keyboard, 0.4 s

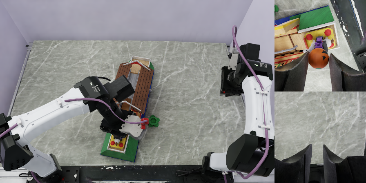R 365 756 467, 5 91 42, 99 0 -13, 19. L -42 768 307, 39 90 -21, -47 0 -88, 36. Camera 974, 3 85 52, 100 -3 0

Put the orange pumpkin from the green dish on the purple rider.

R> a11 f1 w9 i2 j3 x19 L> d1 z13
